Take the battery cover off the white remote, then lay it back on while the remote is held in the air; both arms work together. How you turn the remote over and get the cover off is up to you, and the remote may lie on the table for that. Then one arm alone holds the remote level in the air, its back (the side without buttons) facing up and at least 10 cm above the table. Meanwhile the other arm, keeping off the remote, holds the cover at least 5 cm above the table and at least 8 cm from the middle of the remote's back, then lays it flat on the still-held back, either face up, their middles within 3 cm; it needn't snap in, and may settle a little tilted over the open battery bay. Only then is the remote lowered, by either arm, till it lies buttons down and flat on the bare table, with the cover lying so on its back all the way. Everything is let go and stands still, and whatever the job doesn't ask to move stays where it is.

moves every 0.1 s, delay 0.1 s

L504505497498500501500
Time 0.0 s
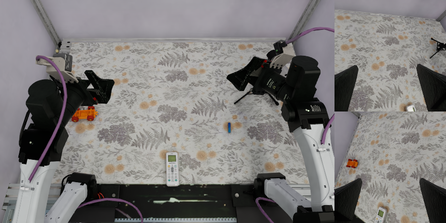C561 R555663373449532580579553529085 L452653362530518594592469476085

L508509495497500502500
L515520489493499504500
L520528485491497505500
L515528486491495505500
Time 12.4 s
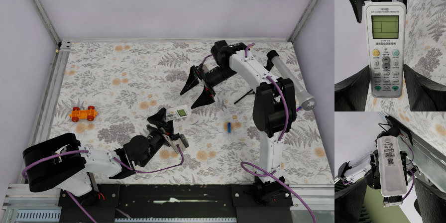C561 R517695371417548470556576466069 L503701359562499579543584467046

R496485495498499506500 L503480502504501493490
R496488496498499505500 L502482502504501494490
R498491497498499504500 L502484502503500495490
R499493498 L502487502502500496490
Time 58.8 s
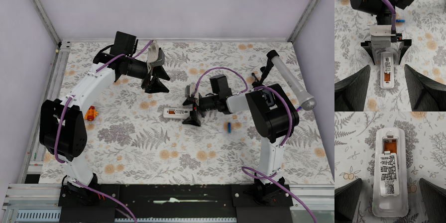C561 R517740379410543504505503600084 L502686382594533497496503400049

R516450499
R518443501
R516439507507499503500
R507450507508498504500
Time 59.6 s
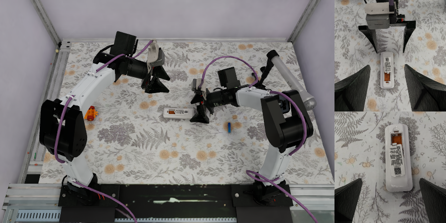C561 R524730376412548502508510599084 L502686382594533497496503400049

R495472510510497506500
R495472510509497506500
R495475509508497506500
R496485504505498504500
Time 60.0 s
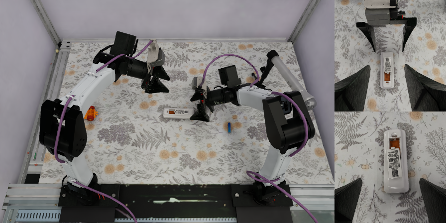C561 R523724379410544504506503600084 L502686382594533497496503400049

R498496500
R499503499
R500504499
R500504500
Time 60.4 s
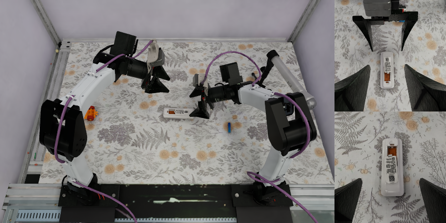C561 R522722379409542504505502600084 L502686382594533497496503400049

R500504499
R500504499
R500504499
R500505498
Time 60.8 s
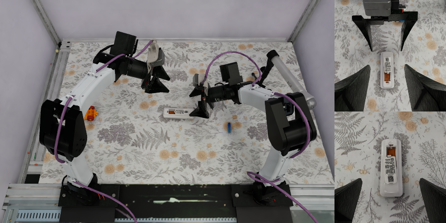C561 R522722380409542504505501600084 L502686382594533497496503400049

R501505498
R501505498
R501504498
R500503499
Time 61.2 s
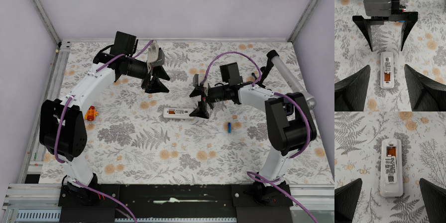C561 R522723379409542504505501600084 L502686382594533497496503400049

R500503499
R500502500
R501502500
R501502500
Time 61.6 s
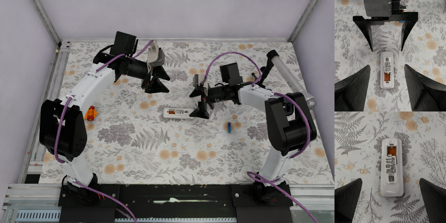C561 R522723379409542504505501600084 L502686382594533497496503400049

R501502500
R500502500
R500502500
R501502500
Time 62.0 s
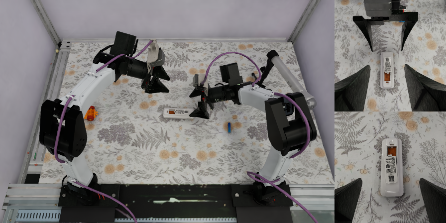C561 R522723379409542504505501600084 L502686382594533497496503400049

R501502500
hold
hold
hold
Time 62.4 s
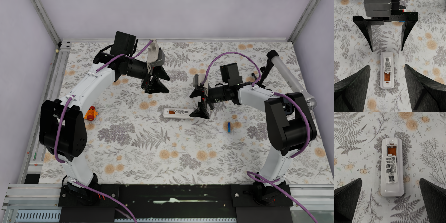C561 R523723379409542504505501600084 L502686382594533497496503400049

done
